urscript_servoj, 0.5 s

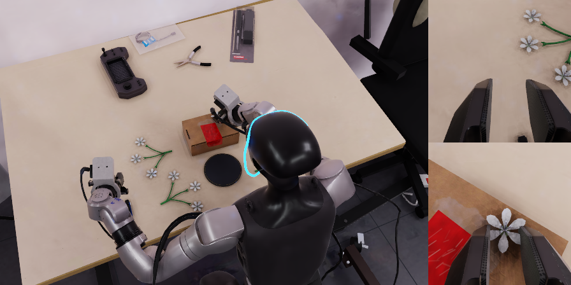R joints -61 -12 10 12 20 73 5, 411 -25 70, 64 37 -67, 50 -87 -1, 22. L joints -13 53 30 -2 -20 50 -49, 308 315 94, 77 -26 -58, -31 -95 1, 27. Camera -301 267 1070, 52 -20 -83, -36 -93 0
servoj([-1.0578, -0.2061, 0.1788, 0.2029, 0.3542, 1.2793, 0.0932]) # right
rq_move(186) # right
servoj([-0.2224, 0.9213, 0.5186, -0.0367, -0.3523, 0.8774, -0.8538]) # left
rq_move(171) # left

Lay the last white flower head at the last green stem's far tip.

servoj([-1.0777, -0.3813, 0.0706, 0.4610, 0.3203, 1.0931, 0.1649]) # right
rq_move(219) # right
rq_move(172) # left
